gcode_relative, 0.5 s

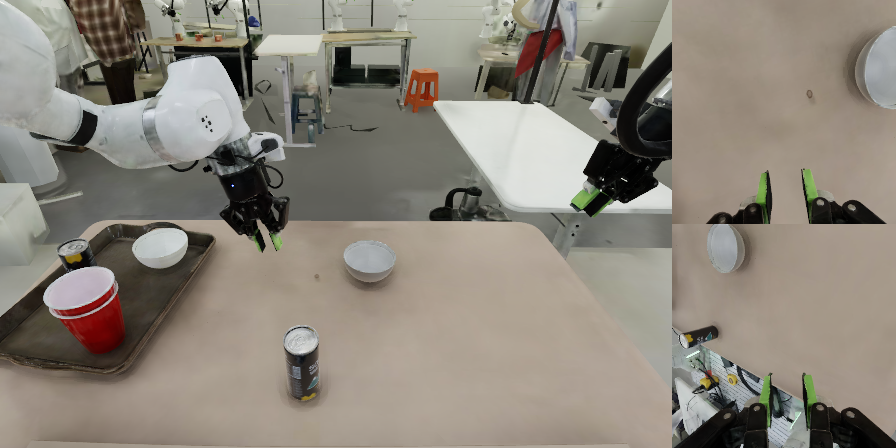R 454 -447 251, -9 53 -84, 14 -83 -54, 30. L 514 95 123, -5 -26 -96, -17 -95 26, 28. Camera -90 -35 569, 83 0 -55, 0 -100 1

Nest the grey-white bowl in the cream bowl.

T1 G91 G1 X0.0 Y0.0 Z0.0 A0.0 B0.0 C0.0 S30.3
T2 G91 G1 X25.9 Y-64.9 Z-17.6 A0.8 B-0.4 C-0.1 S27.7
